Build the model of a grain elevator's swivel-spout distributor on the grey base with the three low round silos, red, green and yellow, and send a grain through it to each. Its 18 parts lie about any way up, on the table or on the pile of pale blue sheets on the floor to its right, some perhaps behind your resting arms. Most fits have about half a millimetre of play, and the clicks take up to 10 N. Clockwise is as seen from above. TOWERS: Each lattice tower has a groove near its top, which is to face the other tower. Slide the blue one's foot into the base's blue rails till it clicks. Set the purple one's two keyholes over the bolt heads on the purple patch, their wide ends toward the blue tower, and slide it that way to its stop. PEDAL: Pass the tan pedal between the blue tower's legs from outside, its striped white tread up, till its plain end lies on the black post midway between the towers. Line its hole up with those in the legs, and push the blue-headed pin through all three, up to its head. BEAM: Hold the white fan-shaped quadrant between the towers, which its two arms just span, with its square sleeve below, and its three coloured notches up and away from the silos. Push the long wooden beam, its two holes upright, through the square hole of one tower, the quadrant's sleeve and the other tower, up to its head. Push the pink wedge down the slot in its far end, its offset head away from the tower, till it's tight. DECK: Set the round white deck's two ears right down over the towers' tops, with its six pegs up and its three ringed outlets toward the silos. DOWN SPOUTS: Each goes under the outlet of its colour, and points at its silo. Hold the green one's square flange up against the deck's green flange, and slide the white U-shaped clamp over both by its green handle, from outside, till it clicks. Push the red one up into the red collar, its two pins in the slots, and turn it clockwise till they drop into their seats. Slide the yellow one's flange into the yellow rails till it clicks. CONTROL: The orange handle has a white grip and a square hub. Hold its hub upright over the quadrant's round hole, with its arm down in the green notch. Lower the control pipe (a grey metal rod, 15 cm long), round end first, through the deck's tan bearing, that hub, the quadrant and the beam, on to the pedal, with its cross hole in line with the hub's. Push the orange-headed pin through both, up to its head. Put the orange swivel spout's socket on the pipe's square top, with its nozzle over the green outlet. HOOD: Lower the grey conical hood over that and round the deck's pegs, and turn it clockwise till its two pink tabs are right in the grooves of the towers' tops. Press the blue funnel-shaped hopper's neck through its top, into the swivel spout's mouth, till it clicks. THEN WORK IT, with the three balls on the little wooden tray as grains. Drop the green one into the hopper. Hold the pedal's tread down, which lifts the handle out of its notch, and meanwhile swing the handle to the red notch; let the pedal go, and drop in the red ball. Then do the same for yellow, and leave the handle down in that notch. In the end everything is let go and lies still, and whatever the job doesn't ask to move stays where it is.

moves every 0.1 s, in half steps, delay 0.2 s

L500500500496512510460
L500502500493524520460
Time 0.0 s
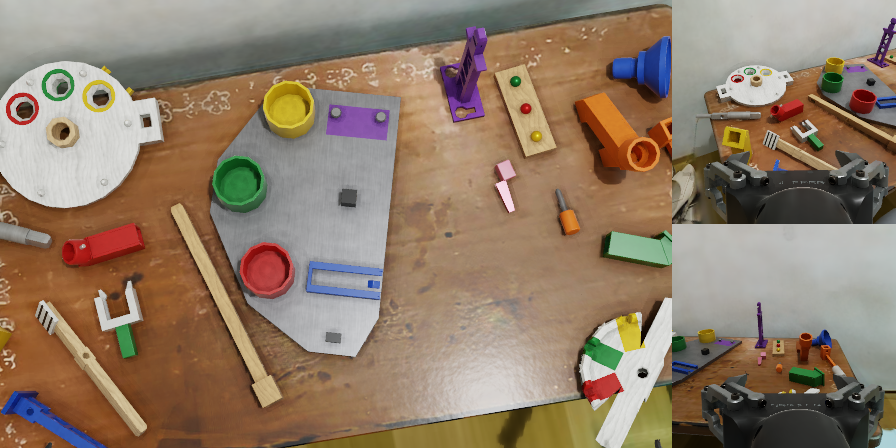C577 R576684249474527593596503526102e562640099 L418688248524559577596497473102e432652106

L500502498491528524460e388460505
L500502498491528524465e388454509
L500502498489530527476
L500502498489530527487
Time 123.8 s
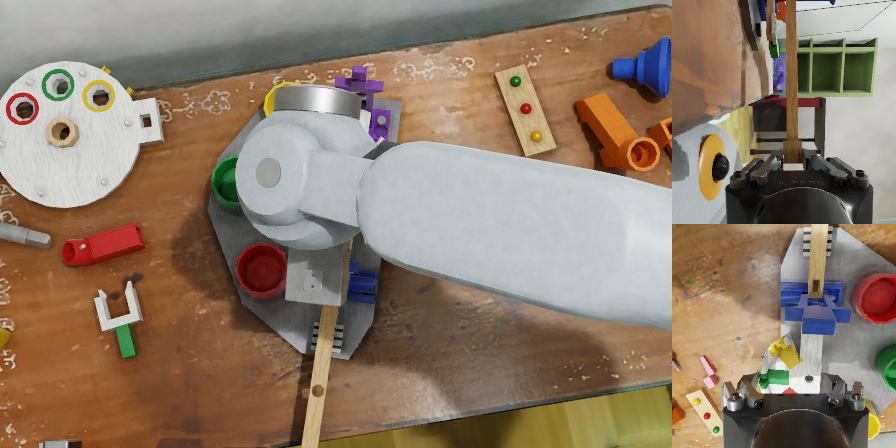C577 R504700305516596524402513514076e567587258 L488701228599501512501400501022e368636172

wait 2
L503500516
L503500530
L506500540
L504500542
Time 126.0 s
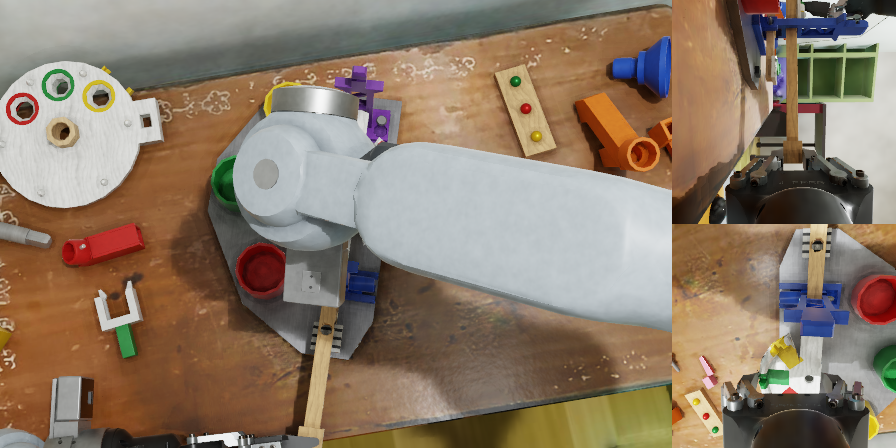C577 R504700304516596524402513513076e567587258 L490700243599501512501400501022e371639183

L500498504
R500500500498500498490 L500500508
L500500510
L500500510
L500500510e501494520
L500500510e499492524
L500502506
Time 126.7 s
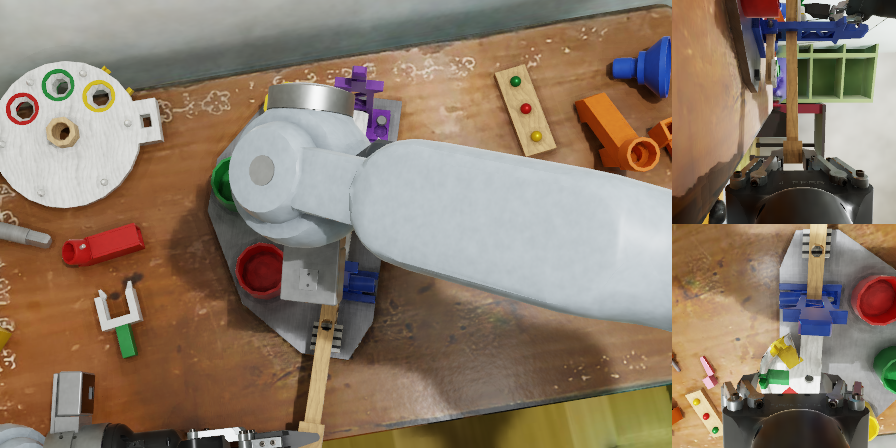C577 R504700304517596523402514513076e566587258 L490700244599501512500400501022e371640184

L500500506
L500500508
L500500508
Re504510500 L500500508
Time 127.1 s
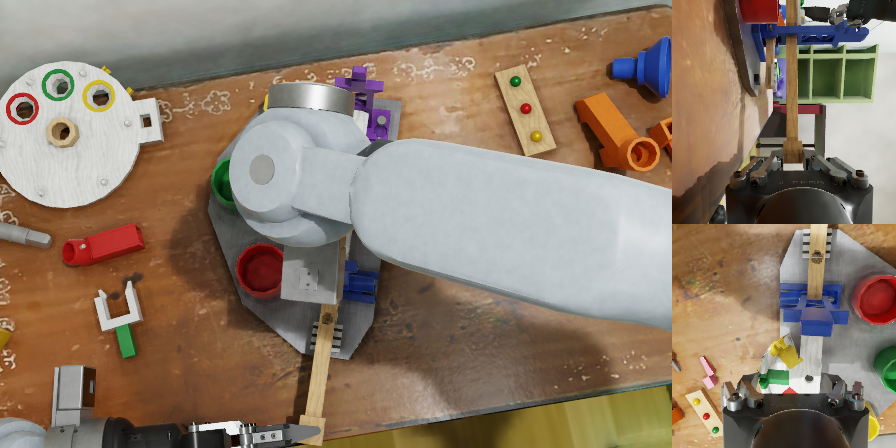C577 R504700304517596523402514513075e566588258 L491700245599501512501400501022e371639186

Re504510500 L500500508e499492520
L500500506e499492518
hold
hold
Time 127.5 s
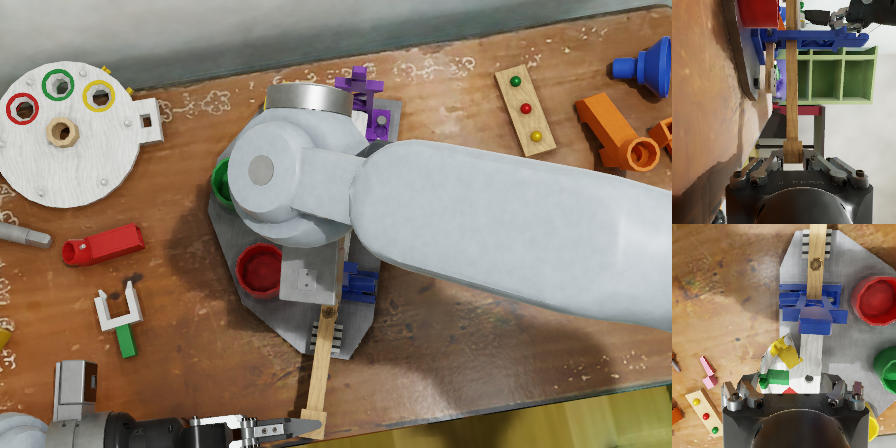C577 R504700304517596523402514513075e567589258 L491700247599501512500400501022e371638188

hold
L500500510
L503500518
L503502526
L503502526
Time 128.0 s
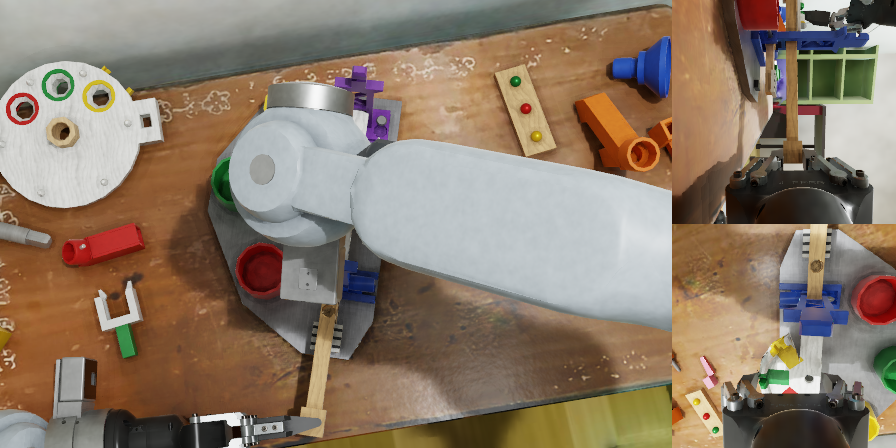C577 R504700304517596523402514513075e567589258 L491700248599501512501400501022e371638189

L503502528
L503500526e507498528
L503500526e505496530
L503502520
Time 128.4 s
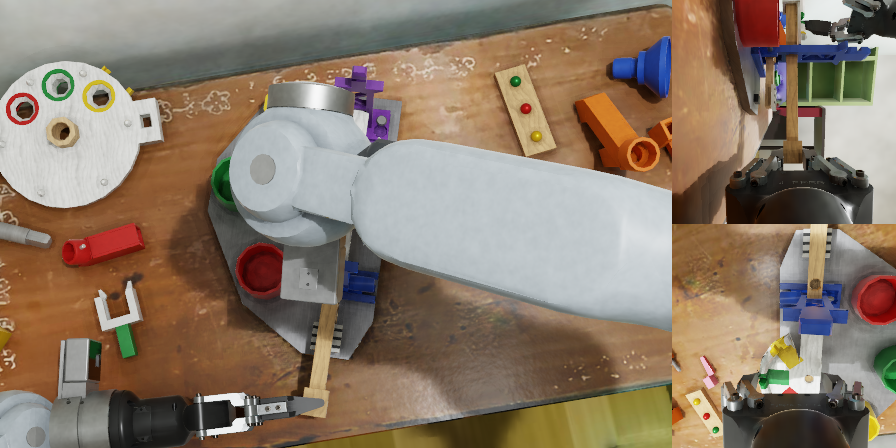C577 R504700304517596523402514513075e567589258 L492700253599501512500400501022e372639192

L503502516
L500500508
L500500508
L502502510e503494522
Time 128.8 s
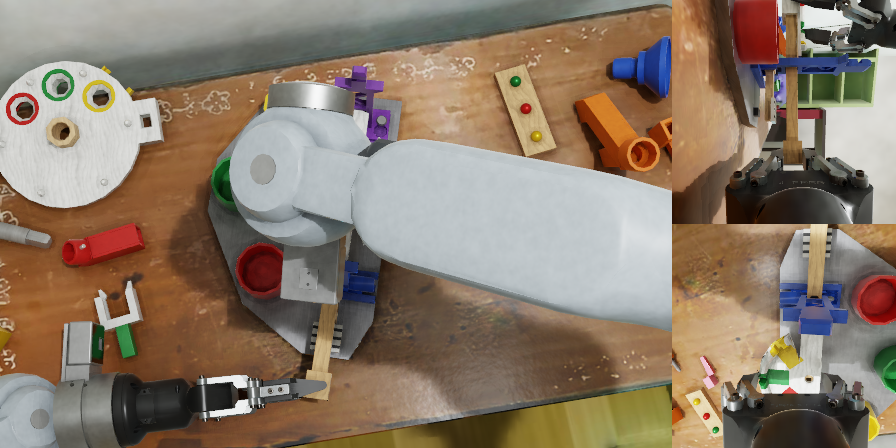C577 R504700304517596523402514513075e567589258 L492701256599501512501400501022e373639196

L503502514e505492526
L503502512
L500502508
hold
